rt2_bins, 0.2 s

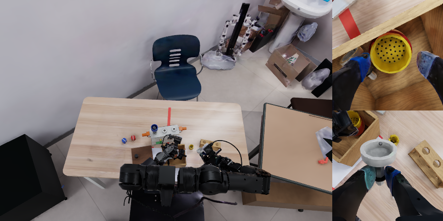R 213 -185 160, 50 49 -72, 69 -72 -1, 12. L 256 -31 51, 29 -12 -95, -36 -93 1, 59. Camera -176 15 1324, 50 2 -86, 4 -100 1

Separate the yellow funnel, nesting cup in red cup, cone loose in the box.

0 127 136 122 119 138 140 255 127 128 143 128 129 128 94
